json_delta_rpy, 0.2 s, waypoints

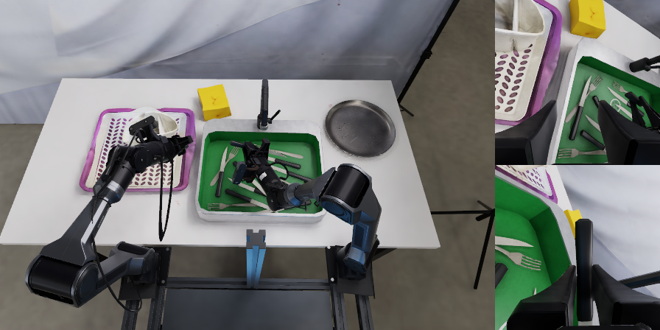R 339 -6 135, 89 39 -24, 38 -34 86, 16. L 290 197 227, 59 -26 -76, 14 -90 42, 43. Camera -170 3 974, 47 -1 -88, -2 -100 0

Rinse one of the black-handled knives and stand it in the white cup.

{"right": {"position": {"x": -0.8, "y": 50.8, "z": 19.5}, "rotation": {"roll": 14.3, "pitch": 11.9, "yaw": -8.7}, "grip": 0.00}, "left": {"position": {"x": 21.6, "y": -49.9, "z": 14.1}, "rotation": {"roll": -9.9, "pitch": 11.5, "yaw": 6.3}, "grip": 0.42}}
